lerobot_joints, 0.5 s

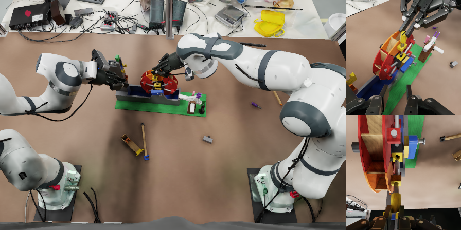R joints 63 18 -15 -109 76 148 83, 451 72 284, 6 77 -64, -100 8 1, 15. L joints -44 -23 8 -156 -75 157 85, 386 213 273, 25 -70 -67, -85 -49 20, 33. Camera -186 -5 1092, 45 -1 -90, 1 -100 2
{"right_j1.pos": 62.6, "right_j2.pos": 17.6, "right_j3.pos": -14.7, "right_j4.pos": -108.7, "right_j5.pos": 76.1, "right_j6.pos": 148.1, "right_j7.pos": 83.0, "right_grip.pos": 17, "left_j1.pos": -44.1, "left_j2.pos": -23.3, "left_j3.pos": 8.4, "left_j4.pos": -155.5, "left_j5.pos": -74.9, "left_j6.pos": 157.2, "left_j7.pos": 85.2, "left_grip.pos": 37}

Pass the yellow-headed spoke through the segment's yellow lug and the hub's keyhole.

{"right_j1.pos": 62.4, "right_j2.pos": 18.4, "right_j3.pos": -14.6, "right_j4.pos": -109.2, "right_j5.pos": 78.1, "right_j6.pos": 148.1, "right_j7.pos": 80.7, "right_grip.pos": 0, "left_j1.pos": -44.1, "left_j2.pos": -23.3, "left_j3.pos": 8.4, "left_j4.pos": -155.5, "left_j5.pos": -74.9, "left_j6.pos": 157.2, "left_j7.pos": 85.2, "left_grip.pos": 37}
